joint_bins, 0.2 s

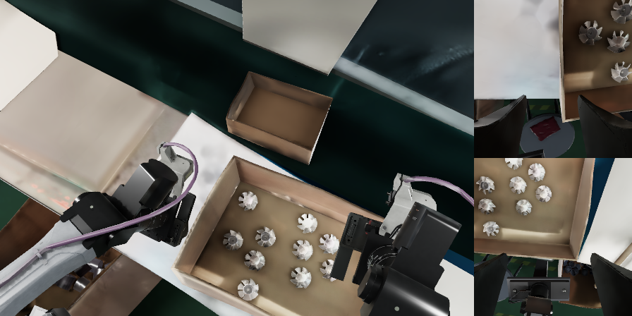R joints -10 84 111 -86 -5 -9, 276 -271 326, 51 -1 -86, 0 -100 1, 87. L joints -25 77 68 -50 -1 -20, 273 91 178, 47 -21 -86, -14 -98 16, 55. Camera 68 -115 1050, 40 14 -91, 33 -94 0

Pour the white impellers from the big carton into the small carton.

128 128 128 128 128 128 255 123 129 123 135 127 124 147
